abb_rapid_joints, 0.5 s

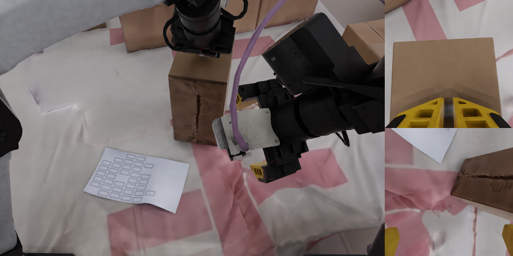R joints 50 64 54 -47 -1 -63, 184 -91 172, 35 43 -83, 83 27 49, 94. L joints -50 115 117 -64 -21 -33, 351 -23 222, 56 -10 -82, -20 -98 -1, 8. Camera -89 -3 554, 60 1 -80, 1 -100 0
T_ROB_R: MoveAbsJ [49.6,63.5,53.9,-47.0,-0.6,-63.0], vmax, fine, tool0;
T_ROB_R: g_MoveTo 93.6;
T_ROB_L: MoveAbsJ [-50.5,114.6,116.6,-64.2,-21.3,-33.4], vmax, fine, tool0;
T_ROB_L: g_MoveTo 7.7;

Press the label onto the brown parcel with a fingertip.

T_ROB_R: g_MoveTo 94.4;
T_ROB_L: MoveAbsJ [-50.3,114.9,117.1,-64.1,-21.3,-33.2], vmax, fine, tool0;
T_ROB_L: g_MoveTo 7.6;
